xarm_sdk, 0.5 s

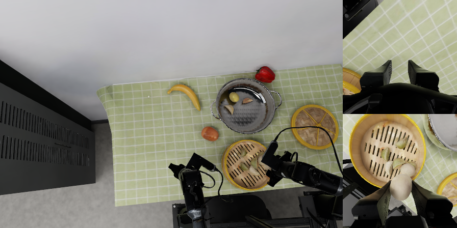R 171 -52 129, 11 0 -99, 78 -62 9, 41. L 175 299 131, 9 1 -100, 59 80 6, 29. Camera 179 356 1058, 26 -3 -97, -9 -100 0
right.set_servo_cartesian([171.3, -51.5, 129.3, 174.8, -4.0, 52.2])
right.set_gripper_position(348)
left.set_servo_cartesian([175.0, 298.9, 130.9, 176.7, 3.7, 143.2])
left.set_gripper_position(250)

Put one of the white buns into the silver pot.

right.set_servo_cartesian([235.9, -34.7, 129.8, 176.0, -9.1, 47.8])
right.set_gripper_position(334)
left.set_servo_cartesian([175.2, 299.0, 131.0, 176.6, 3.8, 143.2])
left.set_gripper_position(256)
